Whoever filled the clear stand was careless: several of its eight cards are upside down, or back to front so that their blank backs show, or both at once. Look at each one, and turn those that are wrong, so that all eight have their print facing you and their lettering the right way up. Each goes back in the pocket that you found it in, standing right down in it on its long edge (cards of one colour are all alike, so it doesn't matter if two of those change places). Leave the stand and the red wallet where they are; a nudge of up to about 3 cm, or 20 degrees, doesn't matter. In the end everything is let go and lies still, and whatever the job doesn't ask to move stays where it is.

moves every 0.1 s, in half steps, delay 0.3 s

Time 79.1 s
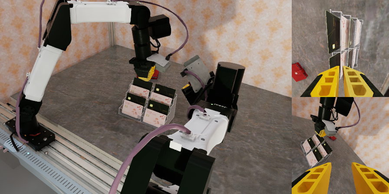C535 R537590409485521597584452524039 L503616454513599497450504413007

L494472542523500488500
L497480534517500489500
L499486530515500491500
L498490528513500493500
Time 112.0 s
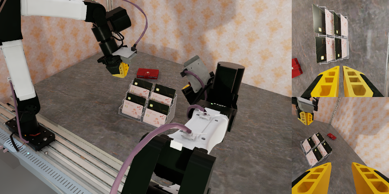C535 R537591409485522597584452524040 L481611450539591489447513416006

L495472512524496480500
L491472509526496480500
L491468509528496478500
L495466512528496478500
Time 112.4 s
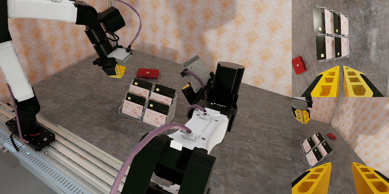C535 R537591409485522597584452524040 L478611449543590495448520417006

L495468512526496478500
L501466514522496482500
L507466517520496484500
L510466519515496485500
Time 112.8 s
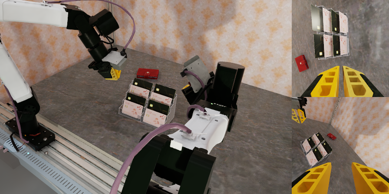C535 R537591409485522597584452524040 L475611447546589501448528419006

L509468517515496487500
L507468517513496487500
L505468516513496487500
L505472512511496489500
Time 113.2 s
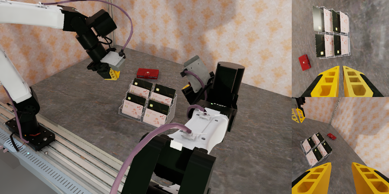C535 R537591409485522597584452524040 L475611447548588504449531420006

L503480508507496493500
L501492506
hold
hold
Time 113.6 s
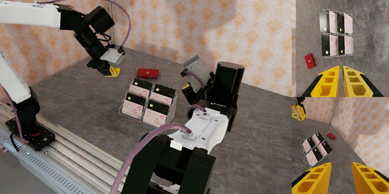C535 R537591409485522597584452524040 L476608449552585509451538421006

hold
hold
hold
hold
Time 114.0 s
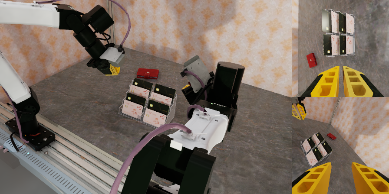C535 R537591409485522597584452524040 L476607449552585510452539421006

hold
hold
hold
hold
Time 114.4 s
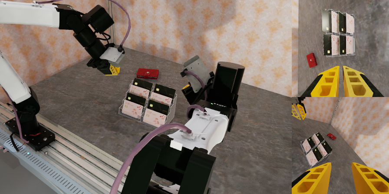C535 R537591409485522597584452524040 L476607449552585510452539421006

hold
hold
hold
hold
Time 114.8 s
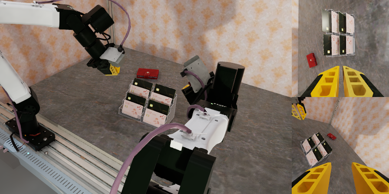C535 R537591409485522597584452524040 L476607449552585510452539421006

done
